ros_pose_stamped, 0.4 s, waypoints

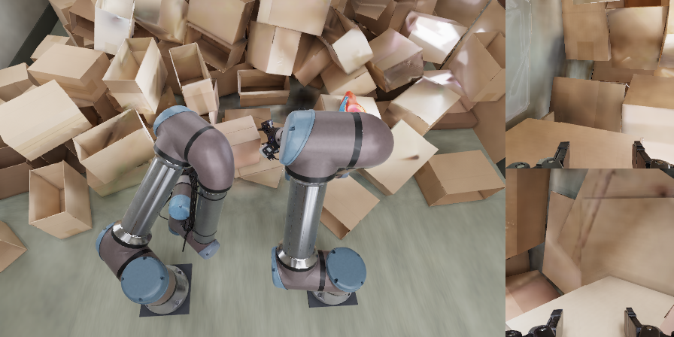R 594 -89 184, 58 42 -70, -70 -18 -69, 60. L 509 209 197, 95 -2 -32, 32 7 95, 60. Camera -133 -23 1119, 52 -1 -86, -5 -100 -1
right_pose: {position: {x: 0.5936, y: -0.0886, z: 0.1836}, orientation: {x: -0.758, y: 0.524, z: -0.132, w: 0.366}}
right_gripper: {position: 0.0596}
left_pose: {position: {x: 0.5091, y: 0.2088, z: 0.1973}, orientation: {x: 0.555, y: 0.591, z: 0.394, w: 0.433}}
left_gripper: {position: 0.0604}

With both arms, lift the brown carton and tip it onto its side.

right_pose: {position: {x: 0.5931, y: -0.0884, z: 0.1829}, orientation: {x: -0.758, y: 0.524, z: -0.130, w: 0.365}}
right_gripper: {position: 0.0603}
left_pose: {position: {x: 0.5153, y: 0.2053, z: 0.1883}, orientation: {x: 0.538, y: 0.561, z: 0.430, w: 0.458}}
left_gripper: {position: 0.0600}
